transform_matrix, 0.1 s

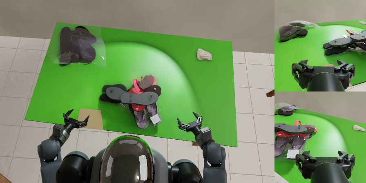R 318 -292 158, 73 30 -62, 40 -92 3, 98. L 298 322 138, 77 -24 -59, -30 -95 -1, 103. Camera 45 -17 1257, 34 1 -94, 7 -100 1
right matrix: 0.554 0.399 0.731 0.318 0.270 -0.916 0.296 -0.292 0.787 0.033 -0.615 0.158; gripper: 0.098
left matrix: 0.563 -0.297 0.771 0.298 -0.180 -0.955 -0.236 0.322 0.806 -0.006 -0.592 0.138; gripper: 0.103

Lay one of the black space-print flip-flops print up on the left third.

right matrix: 0.529 0.584 0.616 0.326 0.419 -0.811 0.408 -0.238 0.738 0.042 -0.673 0.172; gripper: 0.097
